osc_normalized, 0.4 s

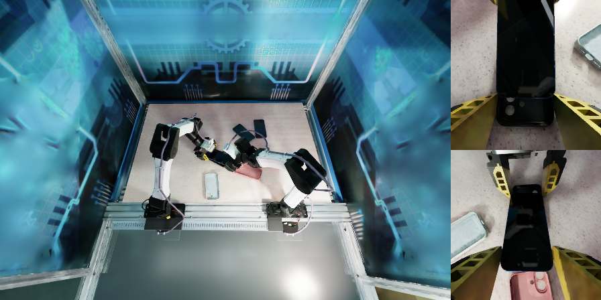R 266 -25 56, 30 55 -78, 87 -49 -1, 71. L 332 90 14, -31 -58 -75, -87 49 -2, 74. Camera -191 -5 972, 50 1 -87, 0 -100 -1

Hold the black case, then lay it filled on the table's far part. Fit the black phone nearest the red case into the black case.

[0.027, 0.052, -0.030, 0.000, 0.000, 0.000, -0.39, -0.001, 0.001, -0.002, 0.000, 0.000, 0.000, 0.30]
